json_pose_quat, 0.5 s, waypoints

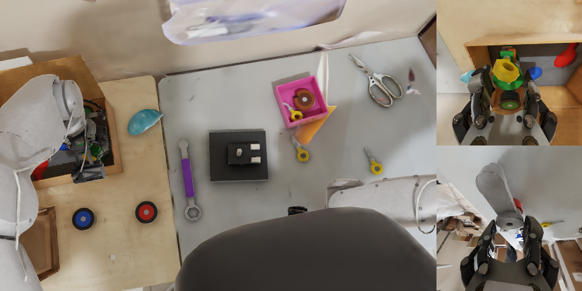R 199 -267 58, -6 -22 -97, 98 -19 -2, 57. L 471 306 81, -12 -1 -99, -3 100 0, 61. Camera 183 36 1088, 23 -4 -97, -16 -99 0
{"right": {"position": [0.199, -0.267, 0.058], "rotation": [0.065, 0.764, 0.635, -0.092], "gripper": 0.057}, "left": {"position": [0.471, 0.306, 0.081], "rotation": [0.058, 0.016, -0.998, 0.003], "gripper": 0.061}}

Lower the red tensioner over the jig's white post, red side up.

{"right": {"position": [0.200, -0.266, 0.061], "rotation": [0.065, 0.764, 0.635, -0.091], "gripper": 0.016}, "left": {"position": [0.470, 0.305, 0.068], "rotation": [0.058, 0.016, -0.998, 0.004], "gripper": 0.020}}
